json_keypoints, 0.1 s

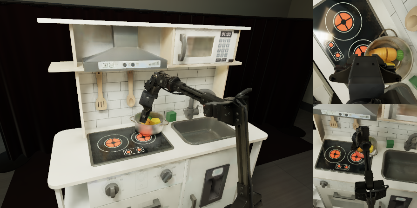R 381 116 85, 16 25 -95, 85 -53 0, 28. Camera -206 335 403, 84 -38 -39, -39 -92 4
{"arm": {"points": [362.5, 86.0, 199.7, 360.8, 129.1, 85.2, 401.7, 103.8, 85.1]}}

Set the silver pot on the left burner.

{"arm": {"points": [360.3, 80.2, 199.5, 359.4, 123.8, 85.2, 400.1, 98.4, 85.2]}}
